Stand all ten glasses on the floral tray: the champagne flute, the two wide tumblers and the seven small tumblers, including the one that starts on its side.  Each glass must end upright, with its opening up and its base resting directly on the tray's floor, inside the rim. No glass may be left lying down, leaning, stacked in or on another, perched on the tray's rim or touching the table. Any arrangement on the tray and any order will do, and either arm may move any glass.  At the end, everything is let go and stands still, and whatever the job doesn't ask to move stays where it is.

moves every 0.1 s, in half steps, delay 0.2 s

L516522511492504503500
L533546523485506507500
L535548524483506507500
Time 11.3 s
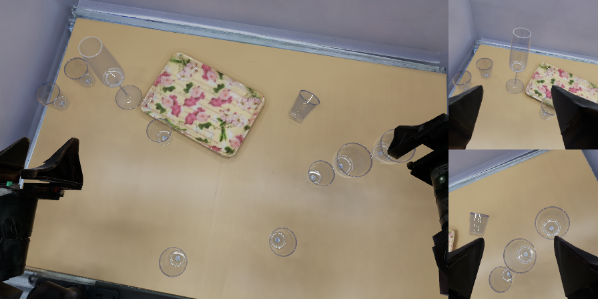C576 R586625288532544584588520457084 L423613285505499600599487495084

L542558531481508508500
L542556531481506508500
L542550531483506505500
L549550534483508505500
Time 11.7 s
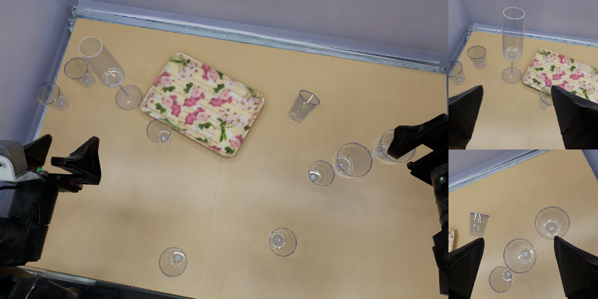C576 R586625288532544584588520456084 L428623289508511599599491493084

L549546536485508505500
L550532538488508502500
L554522541490508502500
L557514546492508499500
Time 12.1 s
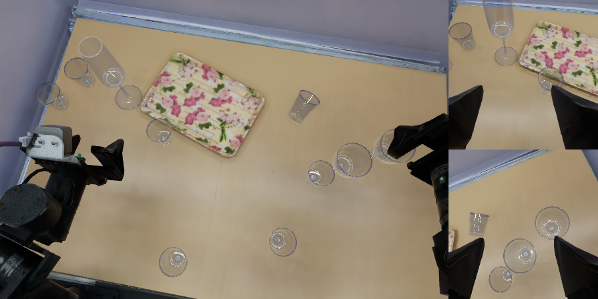C576 R586625288532544584588520457084 L435638293511528595599497489084

L560510548493508497500
L562518548491510498500
L561520546489510498500
L561516546491510498500
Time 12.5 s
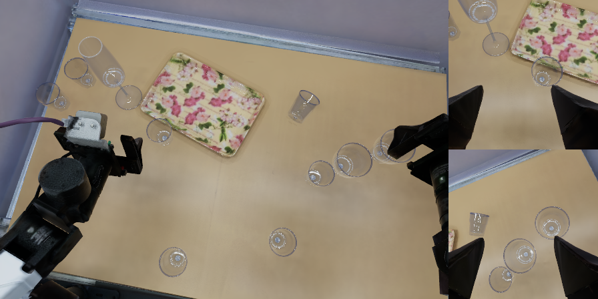C576 R586625288532544584588520457084 L441648297513540591599501486084

L552500537495508495500
L544498531497508494500
L539496525497506494500
L539498525497506496500
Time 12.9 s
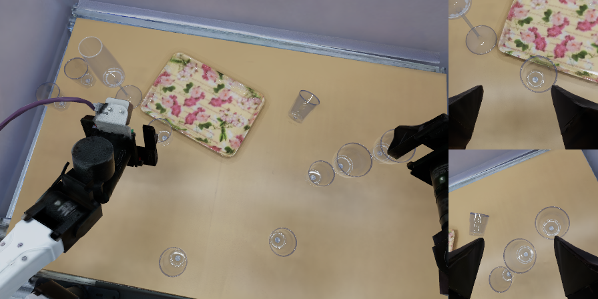C576 R586625288532544584588520457084 L447656302515549586598502482084

L537500522495506497500
L532498519497506496500
L530494517497504496500
L527492515
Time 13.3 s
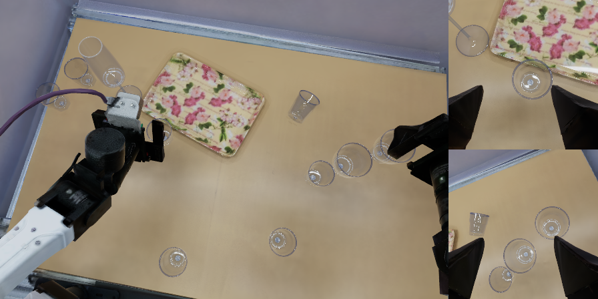C576 R586625288532544584588520456084 L451659305516552584598502480084

L527492515499504496500
L527494515499504496500
L525490516
L523484514
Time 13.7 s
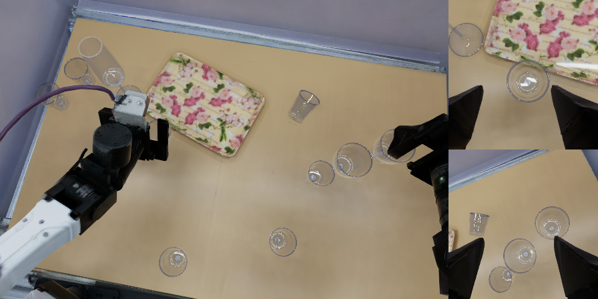C576 R586625288532544584588520456084 L452661306517555582598503478084

L520480511501504496500
L518478511503502493500
L518478511503502493500
L516480511503502495500
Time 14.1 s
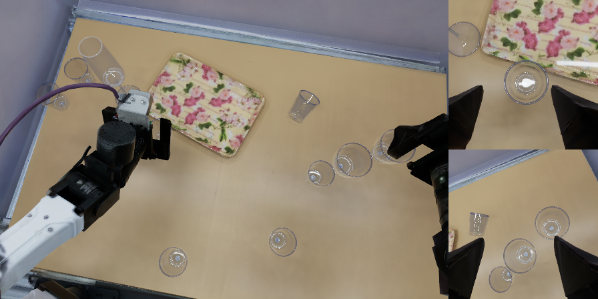C576 R586625288532544584588520457084 L453662306517556581597503478084

L514482510
L511488506
L504498501
hold
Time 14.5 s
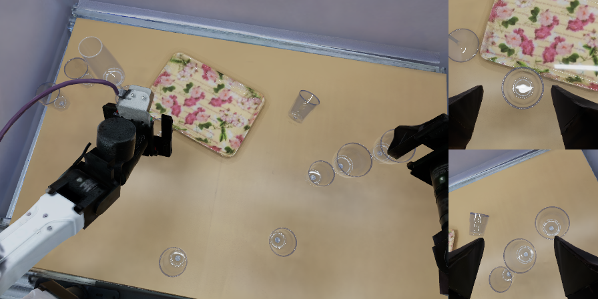C576 R586625288532544584588520457084 L455660308518554582597501477084

hold
hold
hold
hold
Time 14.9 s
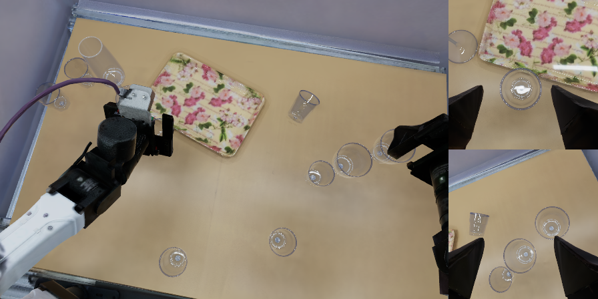C576 R586625288532544584588520457084 L455660308519554582597501477084

L502516502
L505532505
L505546505
L505550505
L502544502
L502532502
L503524504505500495500
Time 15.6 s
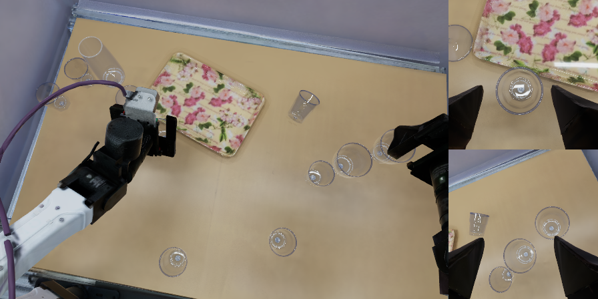C576 R586625288532544584588520457084 L456666308518556581597502477084

L502520502505500495500
L500522500
L498524498
L498524498
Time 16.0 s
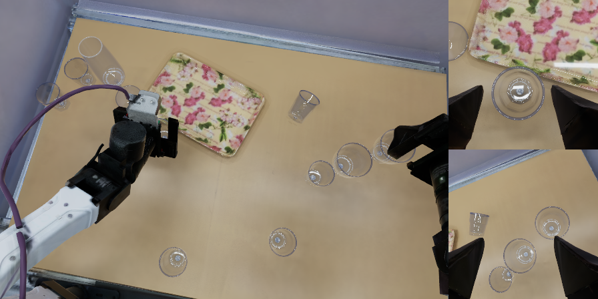C576 R586625288532544584588520457084 L456670309518556581597501477084

L498522498
L496516499
L496510499
L496506499
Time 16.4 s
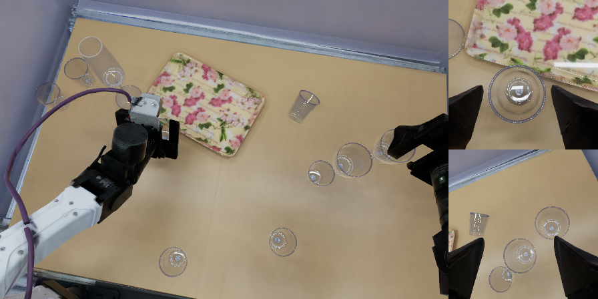C576 R586625288532544584588520457084 L456672309519555581597501477084

L496506499
L495508497
L495508497
L496504499
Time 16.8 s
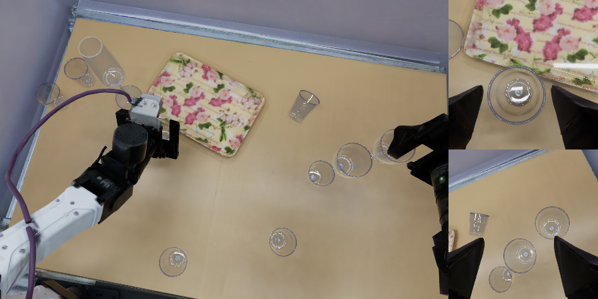C576 R586625288532544584588520457084 L457673309519555582597501477084

hold
hold
hold
hold
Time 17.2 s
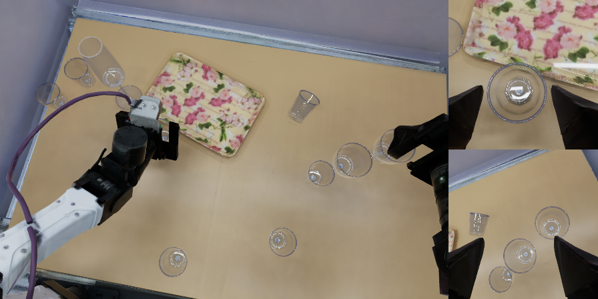C576 R586625288532544584588520457084 L456673309519554582597500477084

hold
L500502498498500500461
L500502498498500500461
L500502498498500500472
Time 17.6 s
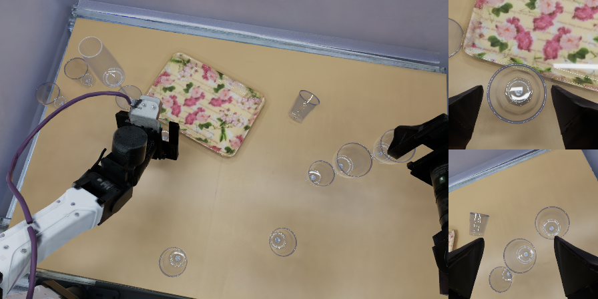C576 R586625288532544584588520457084 L456673309519554582597500477078

L500502498498500502483
L500502498498500502483
L500500498498500502483
L498474500
L498450498
L497410496
L499370496
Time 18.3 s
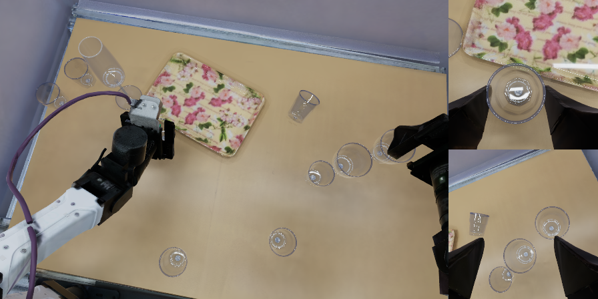C576 R586625288532544584588520457084 L456673309519555581597500477063

L506346531508498497490
L510344563509498494490
L511388581506498497490
L505438584
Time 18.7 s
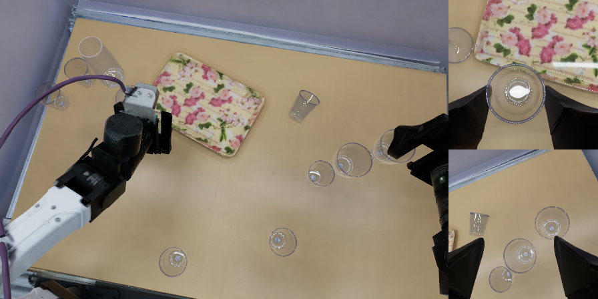C576 R586625288532544584588520457084 L457659311519555581597500477063

L503482581493498505490
L507496580491500508490
L511482583497502505490
L513464591
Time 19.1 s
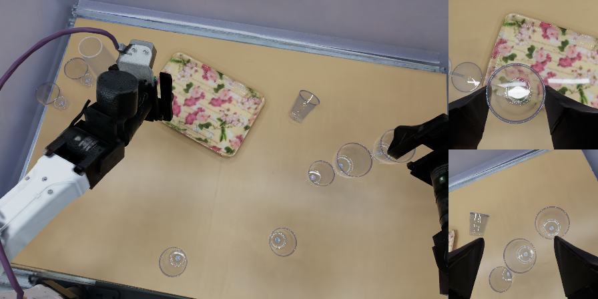C576 R586625288532544584588520457084 L459649324518554582598499480063

L511462594
L509468594
L509476584503502504490
L505482562
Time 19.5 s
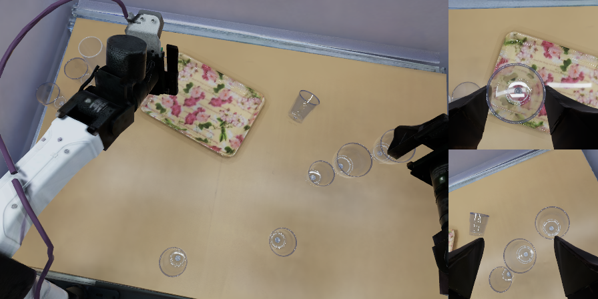C576 R586625288532544584588520457084 L462647339517555582598499480063

L504494544
L502500532
L502502532
L500502533
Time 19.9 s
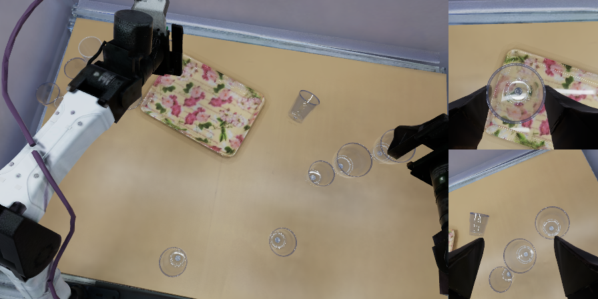C576 R586625288532544584588520457084 L464648348517556581598499480063

L499496531506502501490
L499488529508502501490
L501482528510502500490
L501478530510502500490
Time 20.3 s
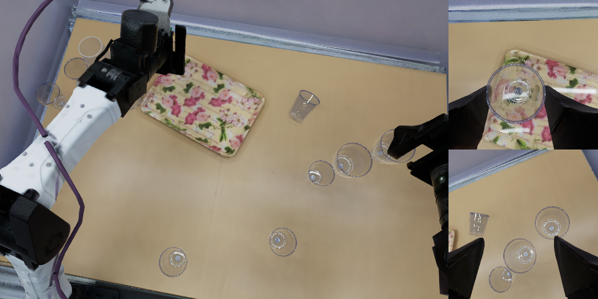C576 R586625288532544584588520457084 L464653351517558579598500480063

L502478532510502500490
L501476530510500500490
L498476525510500500490
L497474517510500500490
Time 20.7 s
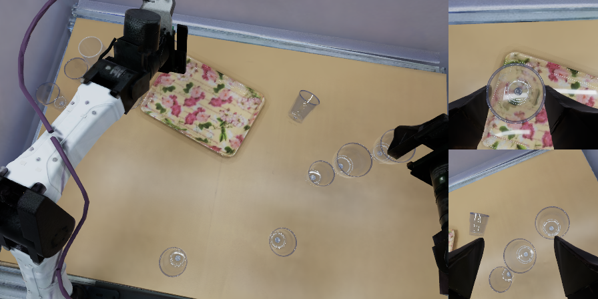C576 R586625288532544584588520457084 L465655353517558580598500480063

L497470515510502500490
L497470515510502500490
L497470515510502498490
L497470515510500498490
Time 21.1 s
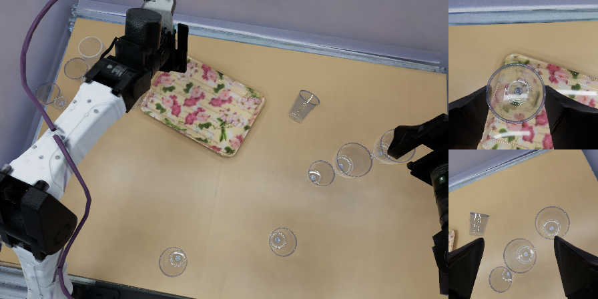C576 R586625288532544584588520457084 L465655354517558580598500480063

L501472514508500499490
L502474512508500499490
L505482507
hold
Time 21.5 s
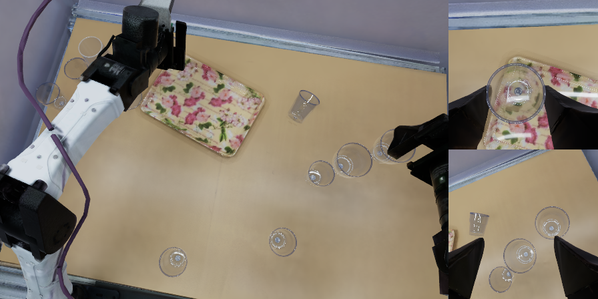C576 R586625288532544584588520457084 L464653355517556581598501480063

L501506496
L501506496
L501506496
L501506496
L501506496
L499506496
L499506496
L499506496
L499506496
L503534508
L507560517
L510566521
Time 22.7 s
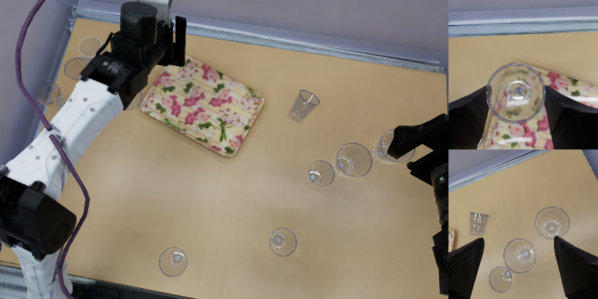C576 R586625288532544584588520457084 L464651356517555582598501479063

L510580521
L507578515
L506564513
L506548513
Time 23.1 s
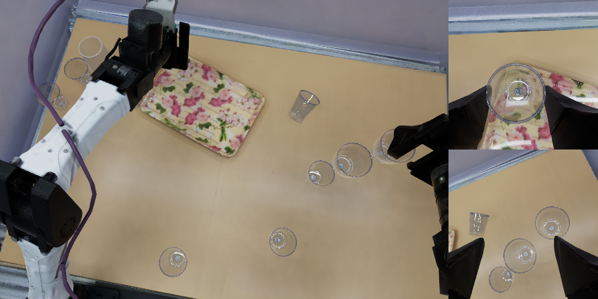C576 R586625288532544584588520457084 L465660358517555582598501479063

L506534511
L504530509
L503530508
L503534506
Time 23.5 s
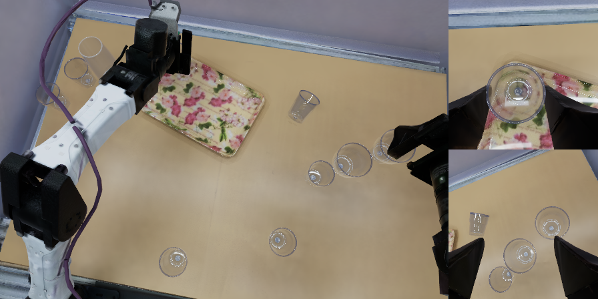C576 R586625288532544584588520457084 L466666359517555582598501479063

L503538504
L502540502
L501538504
L501530504
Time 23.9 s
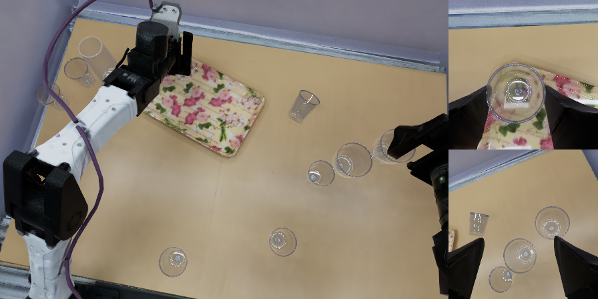C576 R586625288532544584588520457084 L466668359517554582598501479063

L501524504
L502520502
L502518502
L502518500
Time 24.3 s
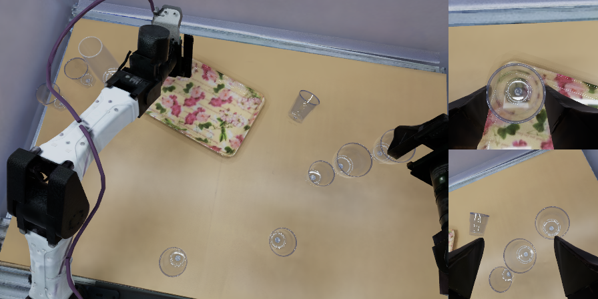C576 R586625288532544584588520457084 L466670360517554582598501479063

L500520500
L500518500
L500514500
L500508500
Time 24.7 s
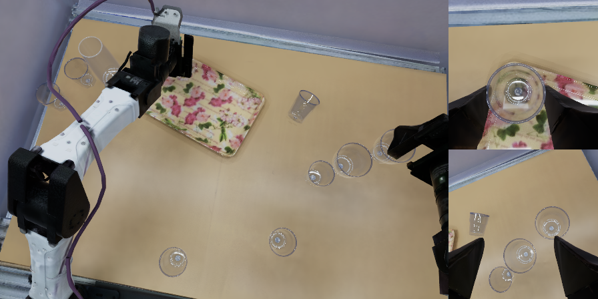C576 R586625288532544584588520457084 L466671360517554582598501479063

L500504498
L500504498
L500504498
L500504498
L500504498
L500504498
L500504498
L500504498
hold
L500504498
L498504498498500500521
L498504498498500500521
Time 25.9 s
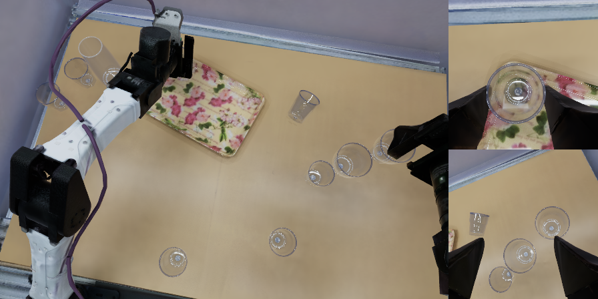C576 R586625288532544584588520457084 L466672360517554582598501479063

L500504498498500500519
hold
L500496498
L498496500
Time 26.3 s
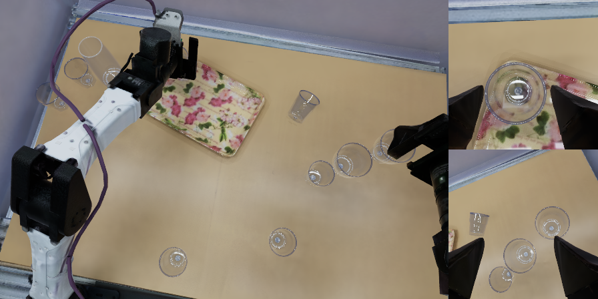C576 R586625288532544584588520457084 L466673360517555582598501479082

L500494500
L499474496
L499452494
L494424481
L491394471
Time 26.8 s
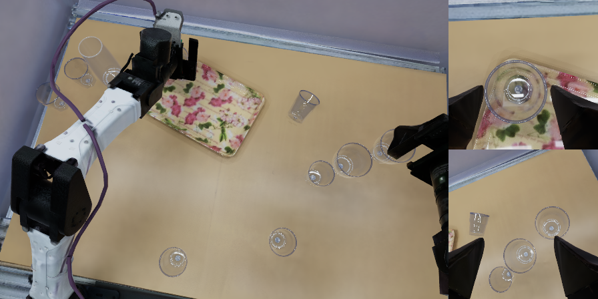C576 R586625288532544584588520457084 L466674359517556581598501479082

L493382475508498497500
L482380457509496494500
L477398439509494494500
L466426417504494497500
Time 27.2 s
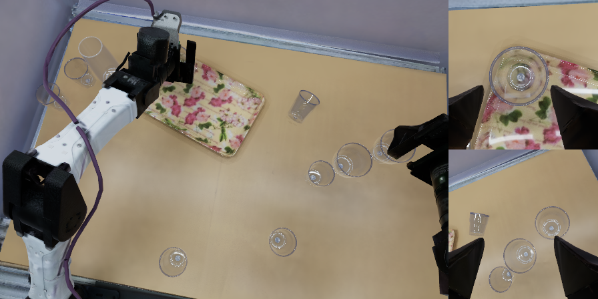C576 R586625288532544584588520457084 L464670355516560579598502479082

L476436437506494497500
L479436443509494496500
L479438439511494496500
L471444422509492496500
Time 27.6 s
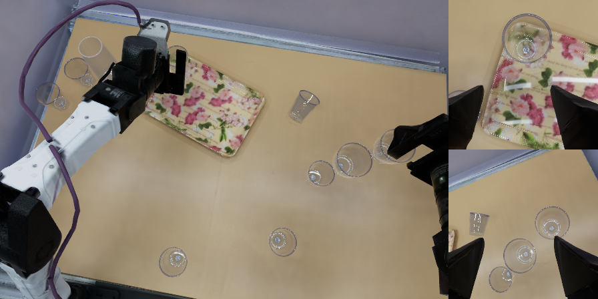C576 R586625288532544584588520457084 L459665344514563577598501481082

L477438443513492494500
L479430451515492493500
L478434449515492493500
L471448432511492496500
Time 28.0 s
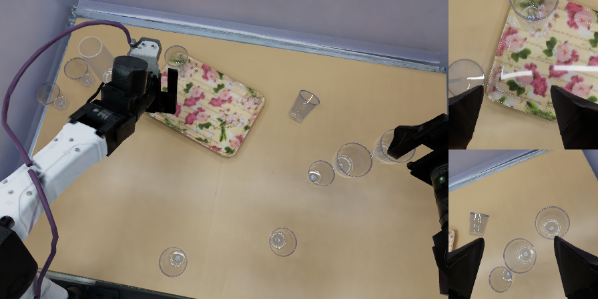C576 R586625288532544584588520457084 L455665331513566574598501482082

L477452443511492496500
L472450448513492496500
L466454447511492496500
L456462435509492496500
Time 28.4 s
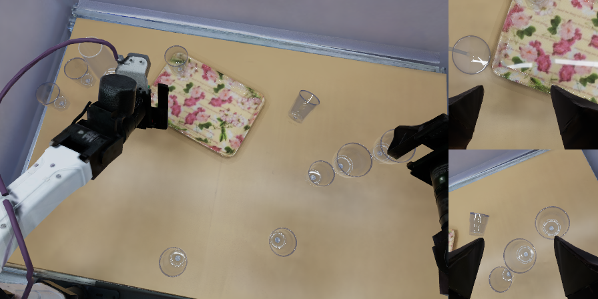C576 R586625288532544584588520457084 L450663320511566574599501484082

L462460450509492496500
R488514514498502498500 L450460460509492496500
R474526527494504499500 L437466465506492499500
R465540541491504498500 L415478459502490500500
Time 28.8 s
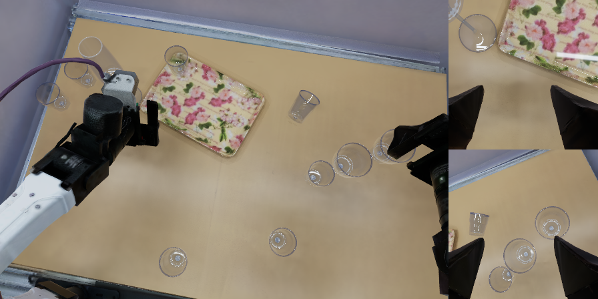C576 R586625288532544584588520457084 L446662311511566574599500485082

R476530537493508497500 L431478466502494500500
R481522540495512497500 L432478486502498500500
R482512548499516494500 L432480504502502500500
R472514558499516494500 L417488513498502500500
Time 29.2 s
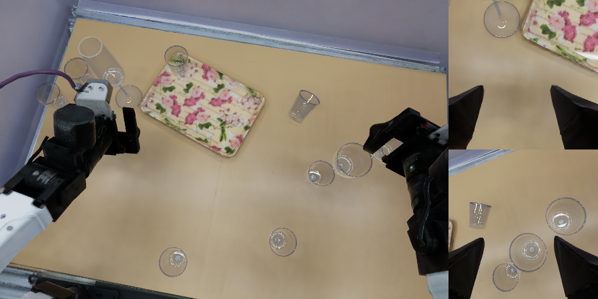C576 R579634292529551581589517457084 L434659305506565575600500492082

R476514549499514494500 L431488511
R480518546499514494500 L443484523500504502500
R482514548501516494500 L452482537500506502500
R476514557501518494500 L443478555
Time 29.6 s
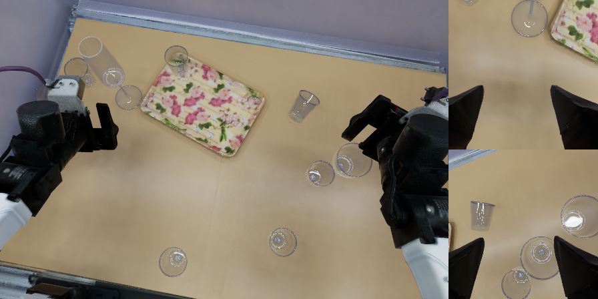C576 R573641299531555577588514455084 L421660307503567574600499497082

R476512549501514494500 L447478554502504502500
R476520547497514494500 L447480554500504502500
R478522545495516495500 L451482556
R473524554495518495500 L441480566500504502500
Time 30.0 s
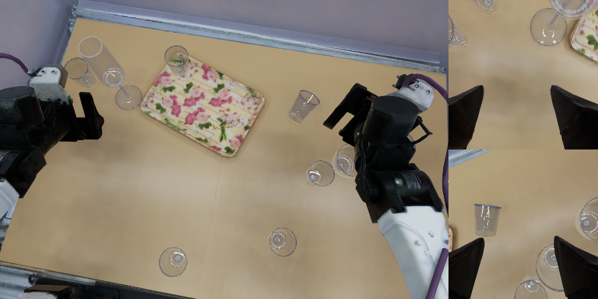C576 R567646306534557575587511452084 L412660313502569573600499498082

R475524541495514495500 L447482552
R476532535491514494500 L446484549500502502500
R478532535491516494500 L446484549500504500500
R475530543490516492500 L439484556500504500500
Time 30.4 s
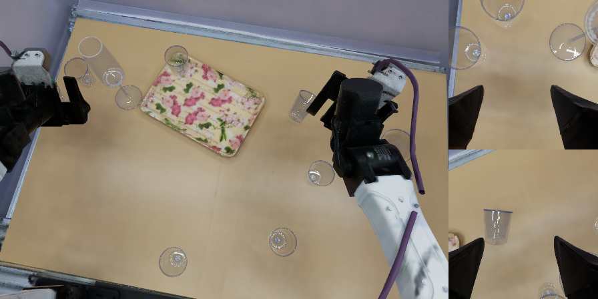C576 R561652314536559572586509450084 L403660321501570571600500499082

R476530535491514494500 L442486549
R482532524488514492500 L449492534498504502500
R489524516491514494500 L461492521
R493514518495514493500 L465490521
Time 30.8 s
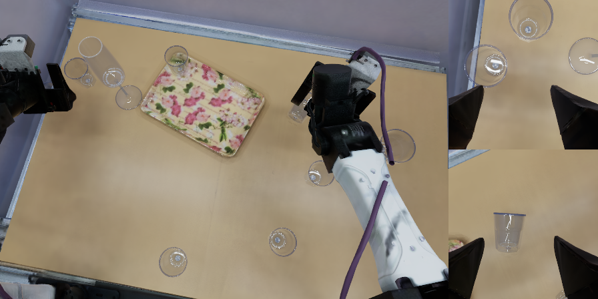C576 R555657321539562569585506447084 L393661328500571570600499501082

R494512513495512493500 L467490518502504502500
R496512509495512493500 L471488518
R499510506495510493500 L477486516
R501508504495510493500 L481484516
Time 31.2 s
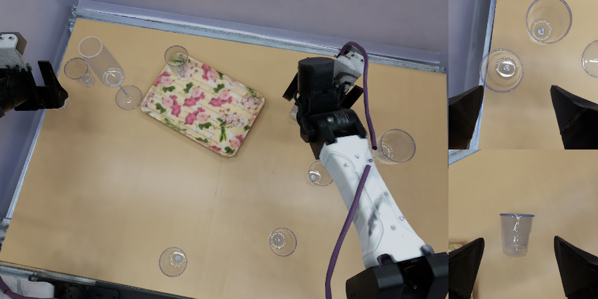C576 R552661325541563566583504445084 L388662329499573569600500501082

R501506504495510493500 L481484516502504502500
R501504506497510492500 L481484518
R501506504497508492500 L479484518
R504504499497508492500 L484486513
